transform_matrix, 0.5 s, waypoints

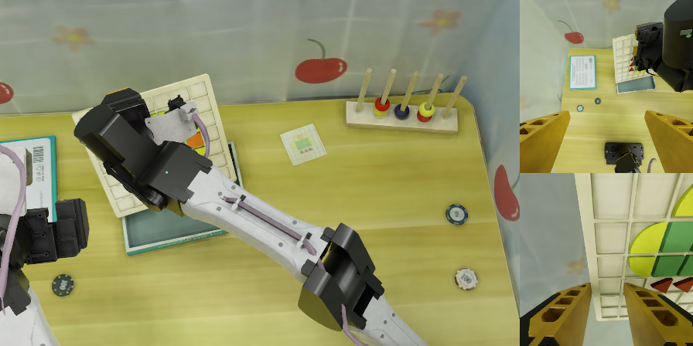R 453 214 229, 83 19 -52, -51 -14 -85, 39. L 243 314 356, 57 0 -82, 1 -100 0, 94. Camera -55 58 1110, 40 -4 -92, -10 -99 0
right matrix: 0.237 -0.505 0.830 0.453 -0.971 -0.145 0.189 0.214 0.025 -0.851 -0.525 0.229; gripper: 0.039
left matrix: 0.819 0.009 0.573 0.243 0.010 -1.000 0.002 0.314 0.573 0.004 -0.819 0.356; gripper: 0.094

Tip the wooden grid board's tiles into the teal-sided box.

right matrix: 0.122 -0.314 0.942 0.461 -0.993 -0.049 0.112 0.216 0.011 -0.948 -0.317 0.251; gripper: 0.000
left matrix: 0.819 0.009 0.574 0.243 0.009 -1.000 0.002 0.314 0.574 0.003 -0.819 0.356
